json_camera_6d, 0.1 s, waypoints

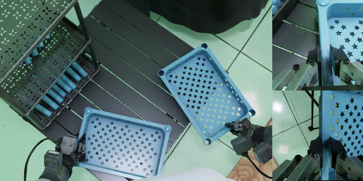R 284 111 1276, -39 -11 91, -47 -83 -30, 12. L -171 141 1298, 21 -42 88, 97 20 -14, 13. Camera 1334, 0 -23 -97
{"right": {"position": [0.284, 0.111, 1.276], "rotation": [-0.787, 0.551, -0.276, -0.474, -0.827, -0.302], "gripper": 0.012}, "left": {"position": [-0.171, 0.141, 1.298], "rotation": [0.116, -0.885, -0.452, 0.970, 0.198, -0.139], "gripper": 0.013}}

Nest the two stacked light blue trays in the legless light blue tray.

{"right": {"position": [0.284, 0.112, 1.276], "rotation": [-0.788, 0.550, -0.277, -0.472, -0.828, -0.301], "gripper": 0.000}, "left": {"position": [-0.171, 0.141, 1.294], "rotation": [0.113, -0.883, -0.455, 0.972, 0.193, -0.133], "gripper": 0.000}}
